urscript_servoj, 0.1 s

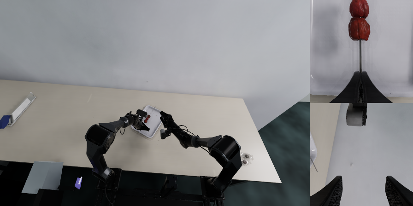R joints 41 106 -39 1 -57 -94, 353 13 189, 75 66 -4, 2 5 100, 53. L joints -23 103 -54 -6 28 6, 333 156 50, 28 -15 -95, -40 -92 3, 1. Camera -116 30 919, 62 4 -79, 7 -100 1
servoj([0.7166, 1.8448, -0.6892, 0.0165, -0.9964, -1.6326]) # right
rq_move(119) # right
servoj([-0.4005, 1.7971, -0.9354, -0.1109, 0.4933, 0.0984]) # left
rq_move(252) # left

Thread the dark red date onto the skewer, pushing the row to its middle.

servoj([0.7145, 1.8425, -0.6878, 0.0153, -0.9765, -1.6367]) # right
rq_move(116) # right
servoj([-0.4037, 1.8267, -0.9270, -0.0975, 0.4409, 0.0934]) # left
rq_move(255) # left
